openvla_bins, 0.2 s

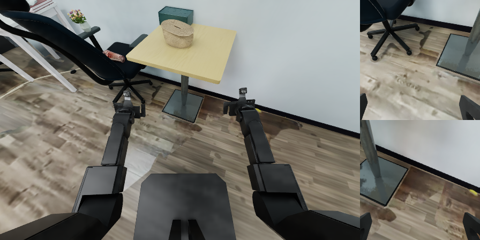R 303 -95 631, 9 -49 87, 99 -8 -15, 99. L -260 -79 639, -12 -46 88, 99 4 15, 99. Base. Camera 428, 0 -50 -86

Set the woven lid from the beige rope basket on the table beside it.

128 128 128 128 128 128 254 127 131 128 121 124 132 242 128 128 128
